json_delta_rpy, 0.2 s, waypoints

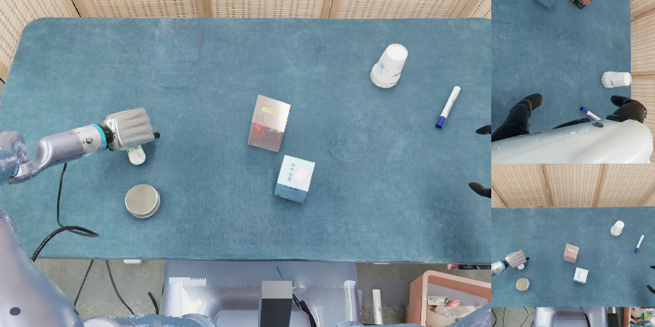R 323 -373 238, 51 40 -76, 82 3 57, 88, tips -2 81 134, -9 153 141, -21 78 98, -34 85 78, -49 82 68. L 447 323 34, 22 30 -93, 45 -87 -18, 79, tips -11 77 136, 0 144 143, 12 81 93, 28 85 80, 45 83 71. Camera 24 35 876, 40 1 -91, 3 -100 0

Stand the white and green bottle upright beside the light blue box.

{"right": {"grip": 0.98, "thumb": {"thumb_x": 0.0, "thumb_y": 0.1, "thumb_z": -0.1}, "index": {"index_x": 0.0, "index_y": -0.3, "index_z": 0.1}}, "left": {"position": {"x": 0.1, "y": 2.8, "z": -8.6}, "rotation": {"roll": -0.1, "pitch": 0.2, "yaw": 0.1}, "grip": 0.77, "thumb": {"thumb_x": 0.0, "thumb_y": -0.1, "thumb_z": 0.1}, "index": {"index_x": 0.0, "index_y": 0.1, "index_z": 0.0}}}
